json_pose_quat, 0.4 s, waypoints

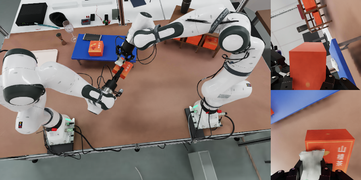R 326 43 274, -16 48 -86, -53 -78 -33, 37. L 287 47 216, 83 -56 -3, 17 31 -94, 50. Camera -320 -10 1136, 43 -3 -90, -10 -99 -2
{"right": {"position": [0.326, 0.043, 0.274], "rotation": [0.218, -0.933, 0.249, 0.146], "gripper": 0.037}, "left": {"position": [0.287, 0.047, 0.216], "rotation": [0.433, -0.220, 0.683, -0.545], "gripper": 0.050}}

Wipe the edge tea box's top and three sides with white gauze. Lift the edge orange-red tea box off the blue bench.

{"right": {"position": [0.311, 0.011, 0.259], "rotation": [0.222, -0.931, 0.250, 0.145], "gripper": 0.000}, "left": {"position": [0.283, 0.042, 0.217], "rotation": [0.433, -0.215, 0.681, -0.550], "gripper": 0.010}}
